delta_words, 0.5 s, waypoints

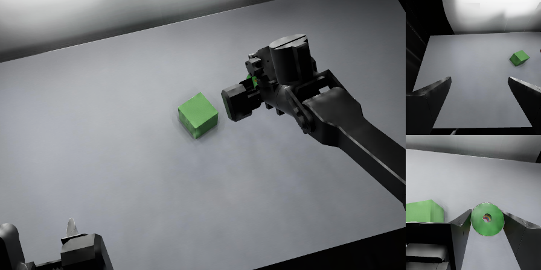R 106 656 383, -31 71 63, 90 1 43, 37. L -206 463 53, -18 66 73, 97 1 23, 86. Camera 744, 0 93 37, 100 0 0

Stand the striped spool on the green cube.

R left 122 up 18 near 50 ccw 12 close 37 L right 0 tipaway 0
